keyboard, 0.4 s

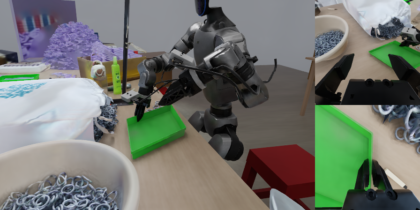R -80 377 823, -25 95 -17, -66 -4 75, 5. L 22 189 550, -78 58 21, 24 -2 97, 82. Camera 406, 0 36 93, 100 0 0

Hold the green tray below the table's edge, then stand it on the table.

R> d4 r5 w58 x5 L> a2 f3 w5 e1
